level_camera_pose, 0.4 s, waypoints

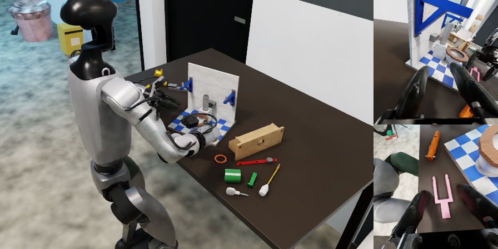R -6 769 905, -47 71 52, 76 2 65, 59. L -40 722 1091, 94 23 -24, -16 -33 -93, 40. Camera 783, 0 60 80, 100 0 0
R498692476453571552576502565059 L490680523594523476484467407040

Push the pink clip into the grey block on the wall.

R498693477453571552575501566059
